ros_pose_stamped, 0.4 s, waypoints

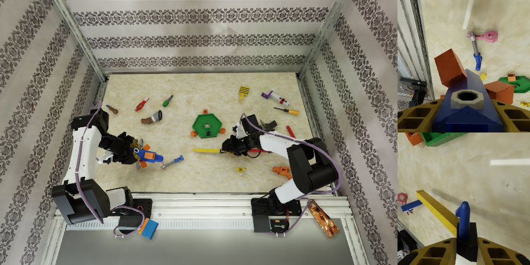R 239 -110 58, 8 67 -74, -7 -74 -67, 17. L 170 248 187, 2 -55 -84, 97 20 -11, 38. Camera -173 -11 966, 49 2 -87, 0 -100 -2
right_pose: {position: {x: 0.2387, y: -0.1098, z: 0.0582}, orientation: {x: -0.931, y: 0.050, z: -0.025, w: 0.360}}
right_gripper: {position: 0.0168}
left_pose: {position: {x: 0.1704, y: 0.2479, z: 0.1869}, orientation: {x: 0.594, y: 0.751, z: -0.219, w: 0.185}}
left_gripper: {position: 0.0380}

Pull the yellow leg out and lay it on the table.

right_pose: {position: {x: 0.2345, y: -0.0992, z: 0.0329}, orientation: {x: -0.918, y: 0.028, z: -0.010, w: 0.395}}
right_gripper: {position: 0.0000}
left_pose: {position: {x: 0.1703, y: 0.2479, z: 0.1870}, orientation: {x: 0.594, y: 0.751, z: -0.219, w: 0.185}}
left_gripper: {position: 0.0000}
